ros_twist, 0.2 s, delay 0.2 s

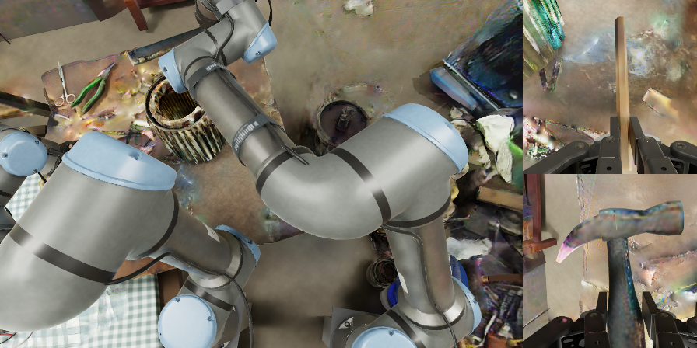R 694 293 214, 29 35 -89, -79 -45 -43, 33. L 302 471 96, 4 -55 -84, -100 -7 0, 11. Camera 79 -2 978, 31 12 -94, 15 -99 -7

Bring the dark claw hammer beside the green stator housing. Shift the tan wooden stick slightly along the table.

right_twist: {linear: {x: 0.029, y: 0.022, z: -0.252}, angular: {x: -0.74, y: 0.37, z: -0.01}}
right_gripper: {position: 0.000}
left_twist: {linear: {x: -0.003, y: 0.002, z: -0.095}, angular: {x: -0.03, y: 0.00, z: -0.02}}
left_gripper: {position: 0.000}
